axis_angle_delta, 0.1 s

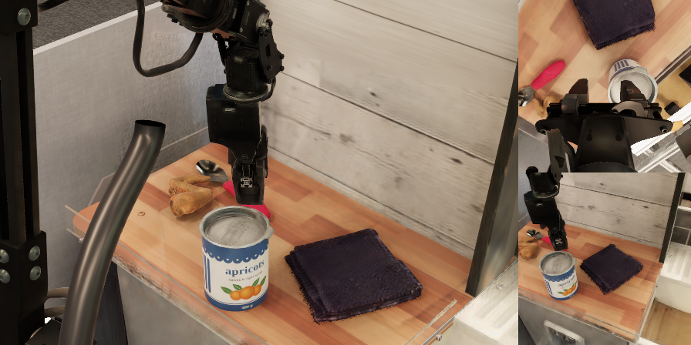R 284 102 107, 4 -1 -100, -71 -70 -2, 36. Camera -148 -392 549, 56 62 -55, 75 -67 0

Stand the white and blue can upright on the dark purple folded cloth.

position: -1.3 0.4 -0.5; rotation: 0.01 0.81 -0.59 2.8; gripper: 3.2
